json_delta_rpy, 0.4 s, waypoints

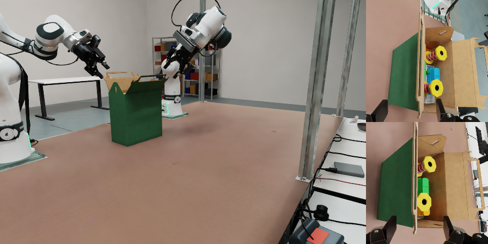R 79 -102 332, 65 31 -69, 75 -9 66, 70. L 350 59 335, -58 -33 -75, -80 4 60, 70. Camera 1120 -907 397, -57 79 -24, 81 58 0

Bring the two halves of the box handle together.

{"right": {"position": {"x": 3.8, "y": 18.2, "z": -19.5}, "rotation": {"roll": 0.0, "pitch": 1.1, "yaw": 1.7}}, "left": {"position": {"x": -32.6, "y": -9.2, "z": -30.6}, "rotation": {"roll": -0.2, "pitch": 3.7, "yaw": -1.0}}}
